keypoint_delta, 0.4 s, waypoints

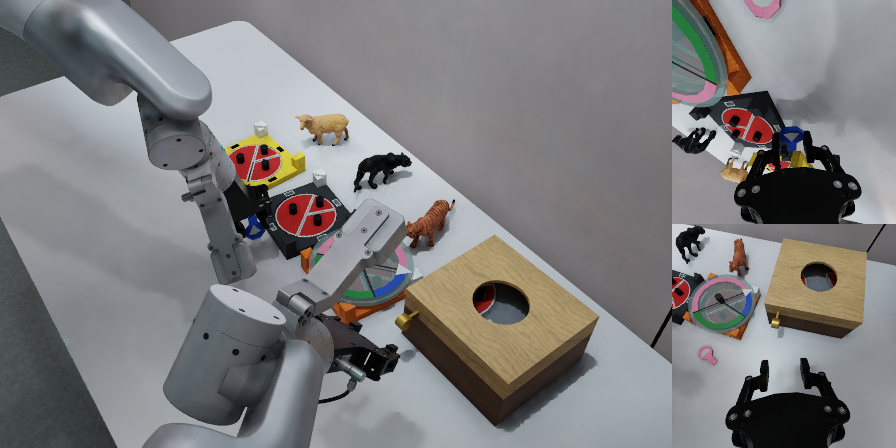R 32 583 417, 44 71 56, 79 0 -62, 38. L -118 666 676, 23 92 33, -93 30 -20, 27. Camera 717, 0 70 71, 100 0 0

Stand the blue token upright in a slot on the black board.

R500500500496499502503500497 L505518523618443531558443519
